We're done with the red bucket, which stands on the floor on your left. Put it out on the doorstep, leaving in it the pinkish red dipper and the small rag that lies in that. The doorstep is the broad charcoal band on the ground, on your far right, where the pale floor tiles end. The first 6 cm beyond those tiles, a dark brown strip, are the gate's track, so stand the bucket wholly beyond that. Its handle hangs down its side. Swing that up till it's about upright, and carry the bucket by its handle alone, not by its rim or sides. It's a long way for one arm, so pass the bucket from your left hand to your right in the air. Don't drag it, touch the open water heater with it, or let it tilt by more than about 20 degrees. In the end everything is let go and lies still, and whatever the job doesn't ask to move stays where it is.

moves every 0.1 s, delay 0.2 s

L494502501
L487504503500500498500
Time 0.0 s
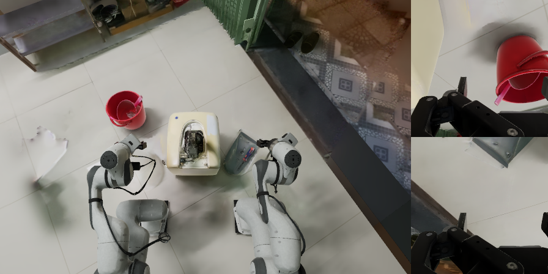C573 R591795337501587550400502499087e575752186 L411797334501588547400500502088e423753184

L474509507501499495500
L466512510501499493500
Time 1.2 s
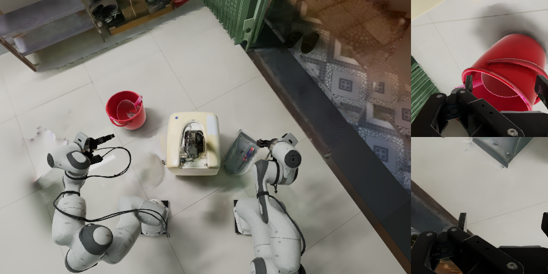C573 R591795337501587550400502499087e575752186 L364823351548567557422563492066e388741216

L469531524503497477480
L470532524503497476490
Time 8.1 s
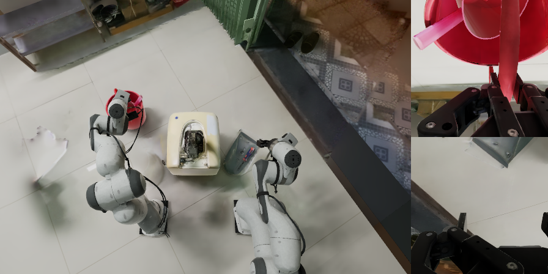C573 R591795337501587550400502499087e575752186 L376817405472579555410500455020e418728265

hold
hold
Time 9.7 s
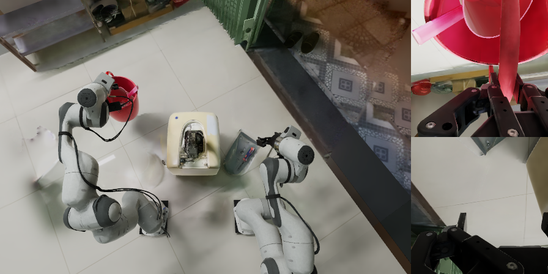C573 R582774337483585549406500467087e587750189 L380760399489578561402499482020e395731242

R480467502500485501500 L520443480500520499490
R480467502500485501500 L523446479500522500490
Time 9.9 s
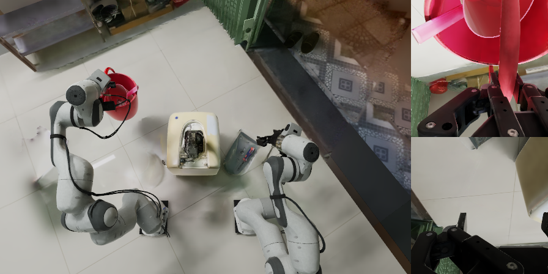C573 R578768337477585548410499457087e591749191 L383747395497579562400500496020e392732240

R479467502500485502495 L527453478500522499490
R478467501501485502495 L526458477499522499490
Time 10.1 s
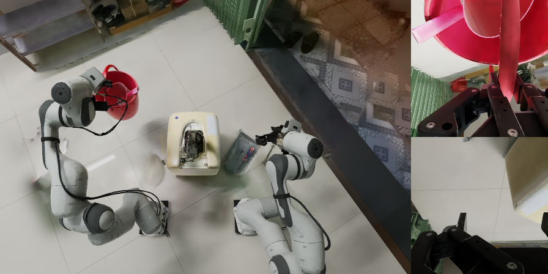C573 R572759338470584544416499445087e596746196 L389734389510579561401499517020e389734241

R476468501501485501490 L529465476500522499490
R476469501500485501494 L531469475500521499490
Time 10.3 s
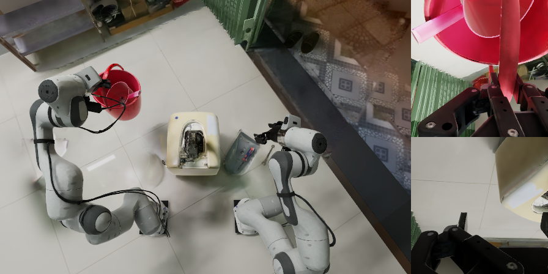C573 R569754338465584542422499438082e598745199 L393727385517579559404499529020e387735242

R474468502500485501489 L533475474500521499490
R475467502500484502494 L535477474500522499490
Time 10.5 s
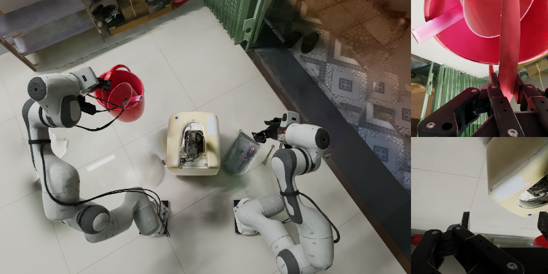C573 R563747338460583539429499430076e600742203 L400721380527579555410500544020e386735243

R473468501500484502488 L539482474500522499490
R473469501500485501493 L541485473500521499490
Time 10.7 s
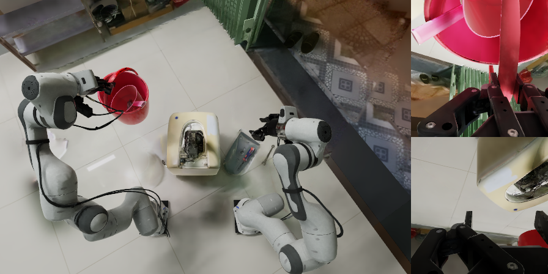C573 R557740338455582534438499422070e602739209 L407717374536579550419500558020e385736245

R471469502500485501486 L545490472500521499490
R469469501500485501492 L548492471500522499490
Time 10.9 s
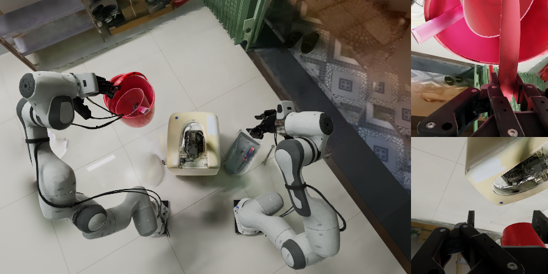C573 R552734338450582529447498415064e603737215 L416715368543579543429500571020e384736246

R470469502500485501489 L552496472500522499490
R470470501501486501500 L556497472500521499490
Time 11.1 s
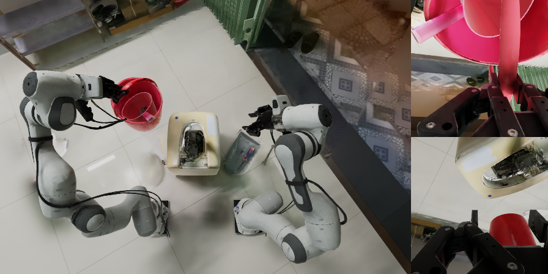C573 R543726338446581522460499408055e602733223 L429713360551579533446500584020e383737248

R471472501501487501494 L559500473500519499490
R473475501500487501500 L559502475500517499490
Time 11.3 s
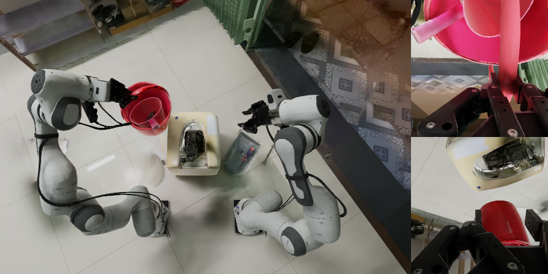C573 R538721338444581519467499406051e601731228 L438713356555579527456500590020e383737249

R475478502500488501500 L559502478500516499490
R476479502500489501500 L560502479500515499490
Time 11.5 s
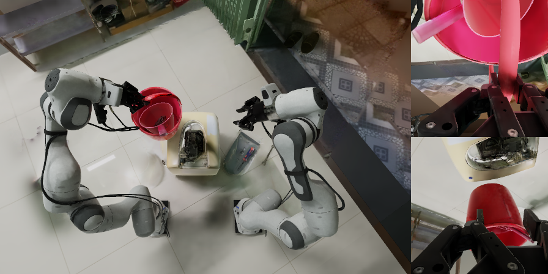C573 R532716338442580514476499403049e598729234 L450714350558579519469500595020e384737251

R479481500500491501500 L560501482500513499490
R481482500500492501500 L560501484500511499490
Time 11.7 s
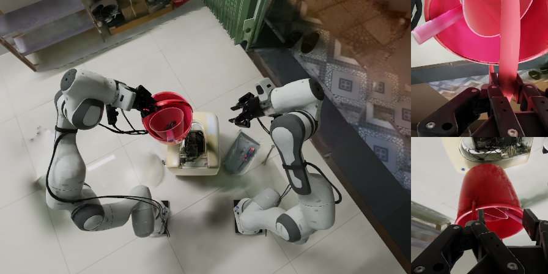C573 R527712338440579509485500401049e595728240 L462715346560579512480501598020e385736253

R484486501500493500500 L552500487500509499490
R485488501500493500500 L546499489500507499490
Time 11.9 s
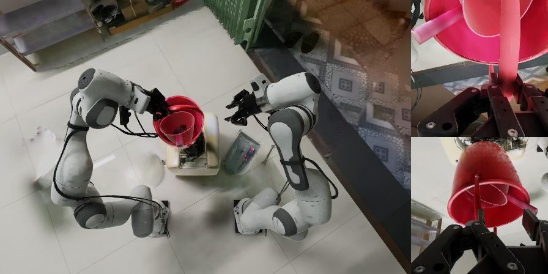C573 R522708338439579506490500400049e592727244 L475716342560579507489500599020e388735255

R488489501500495500500 L536498493500505498490
R490491501500496501500 L531497494500504498490
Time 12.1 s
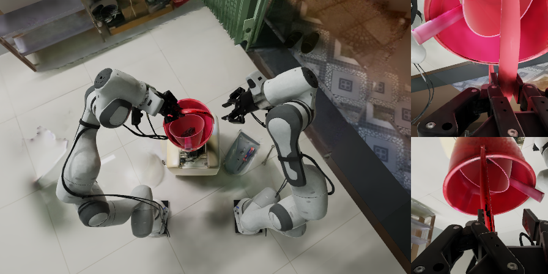C573 R519706338439579503495500400049e589726248 L485716340561580503494500600020e392733257

R493494500500497500500 L522497497500503499490
R494495500500497500500 L517497498
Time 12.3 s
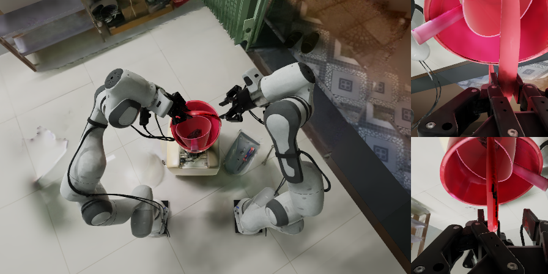C573 R517704338438579501498500400049e587726251 L491716338561579501498500600020e394732258

R497497500 L509497500
L504497500
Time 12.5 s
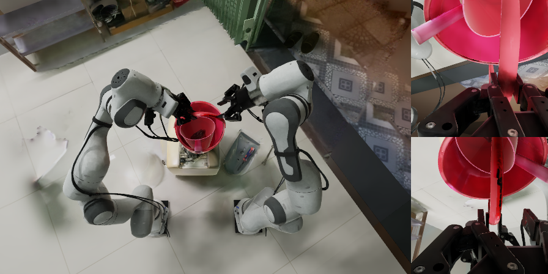C573 R515703338438579500500500400049e585726253 L494716338561579501499500600020e396732259

L502497500
L502497499
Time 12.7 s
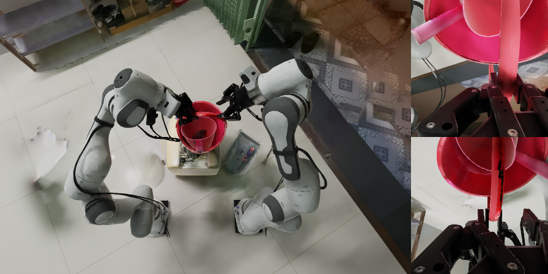C573 R515703338438579500501500400049e584726254 L495716338561579501499500600020e396732259

L502497499
L502498500
hold
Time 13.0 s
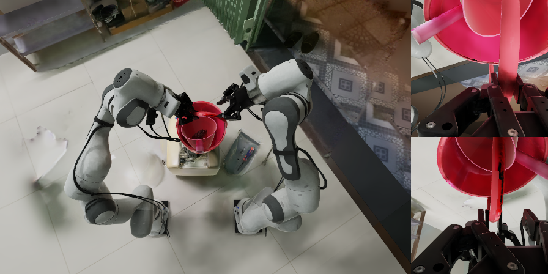C573 R515703338438579500501500400049e584726254 L495716338561579501499500600020e396732259

hold
hold
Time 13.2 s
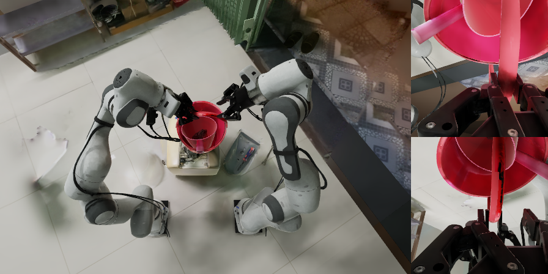C573 R515703338438579500501500400049e584726254 L495716338562579500499500600020e396732259

hold
R492510500500500500494
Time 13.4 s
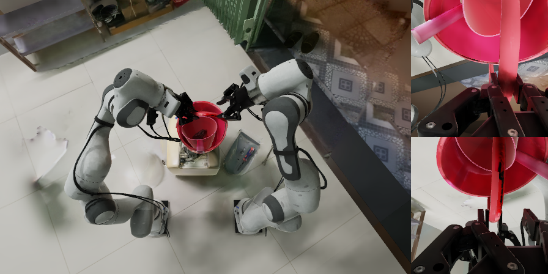C573 R515703338438579500501500400049e585726253 L495716338562579500499500600020e396732259

R485520500500500500494
R479527501500501500492
R480527500
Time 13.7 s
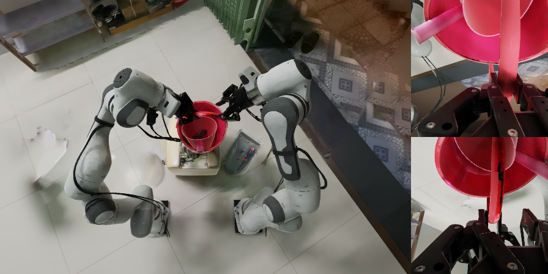C573 R512707338438579499501500400043e586726251 L495716338562579500499500600020e396732259

R486520500501501500490
R490514501501500500494
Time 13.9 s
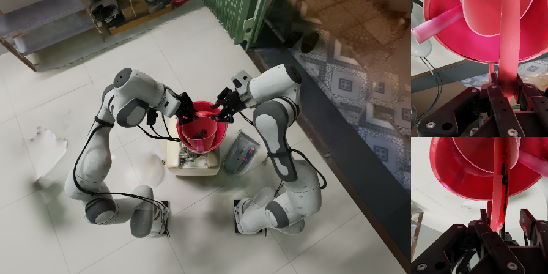C573 R508712338438579499501499400039e588726249 L495716338562579500499500600020e396732259

R496507501500500500462
R498504501500501500467
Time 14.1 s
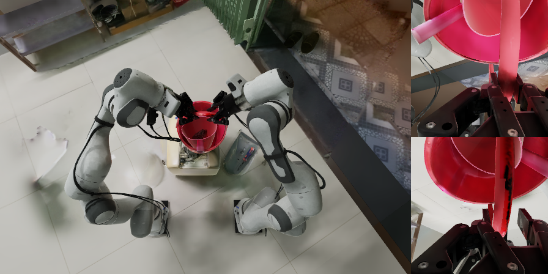C573 R506716338438579499501500400031e589726247 L495716338562579500499500600020e396732259

R499501501501501500470
R499500499500500500479
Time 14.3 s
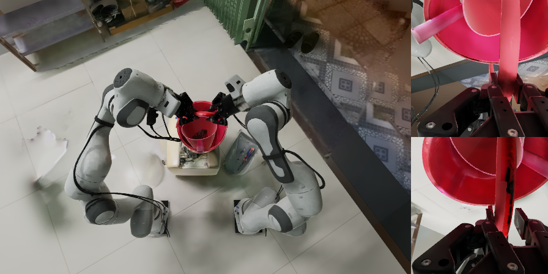C573 R505716338438579499501500400021e589726247 L495716338562579500499501600020e396732259

R499500498500500500480
R499500498500500500480
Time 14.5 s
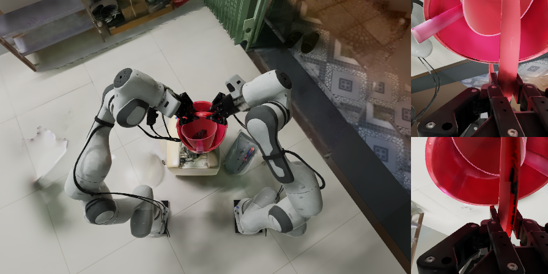C573 R505716338438579500500500400020e589726246 L496716338562579500499501600020e396732259

R499500499500500500480
R499500499
hold
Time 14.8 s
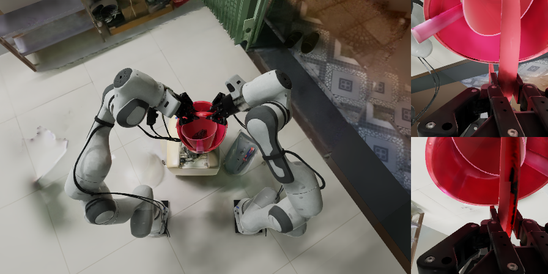C573 R505716338438579500500500400020e589726246 L495716338562579500499501600020e396732259

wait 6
L499499501500501500525
L499498501501501500524
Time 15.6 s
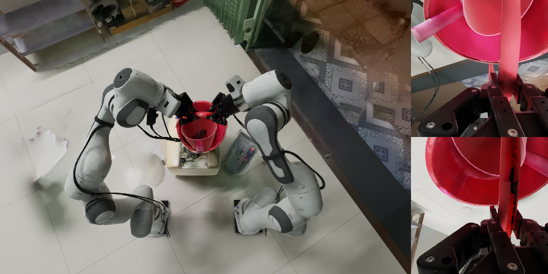C573 R505716338438579500500500400020e589726246 L495716338562579500499501600020e396732259

R506500499 L496495500501500500530
R513500501 L493494498500500500521
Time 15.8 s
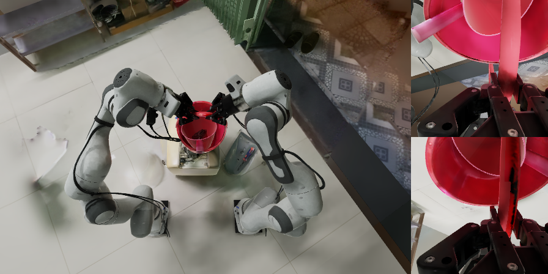C573 R505716338438579500500500400020e589726246 L495715338562578501499500600028e396732259

R525498504501502500490 L480490495499501501523
R532498506501503500490 L471487494499502501514
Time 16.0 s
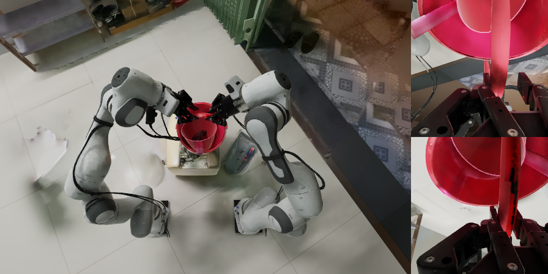C573 R507717337438579499501499400020e590726246 L494713339563578502498499600046e397732259

R543499507501507500490 L461486492499502501522
R549499508500510501490 L458490490499502501515
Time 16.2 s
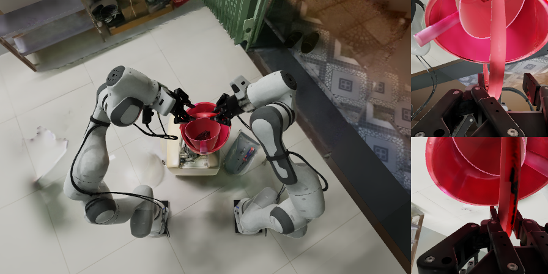C573 R516716338439579501498499400020e592727243 L486709338563578502498499600059e396732259

R557500509501513500490 L456494489499502501518
R562500511501514500490 L456497489499501501509
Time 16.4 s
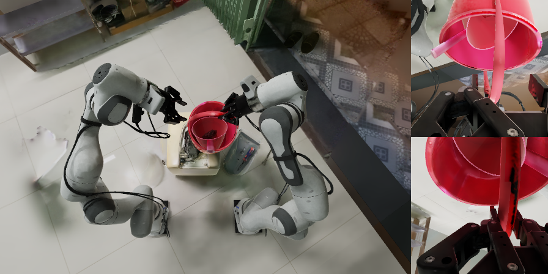C573 R524716339439579504492499400020e595728241 L480707337563578501498500600071e394732259

R564501512501516500490 L463500490500501501513
R564501512501516501490 L469502490500502502505
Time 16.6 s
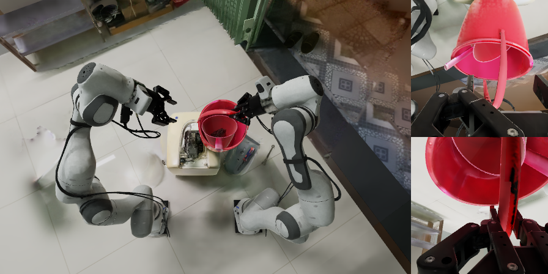C573 R537717341440579511482500402020e598729237 L471705336563578501498500600081e391734258

R564502513501517500490 L480503492499502502506
R564502514501518500490 L486503494
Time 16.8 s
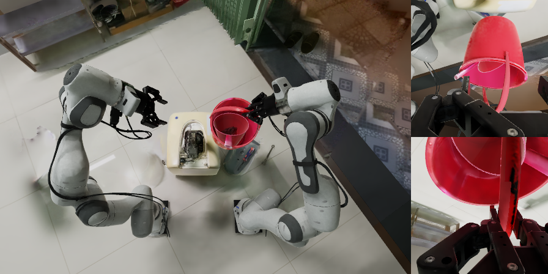C573 R550717343441579518470499405020e600730233 L464705334563578502498500600085e389734257

R563503515501519500490 L494503495
R564504514501519500490 L497503495
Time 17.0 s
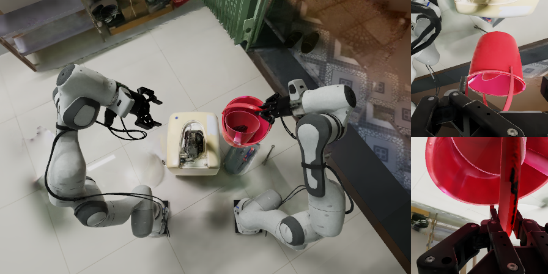C573 R564718346444579525458499409020e601731230 L461705334562578501498500600087e388735256

R564506514501519499490 L499503496
R564506514501519499490 L499503496
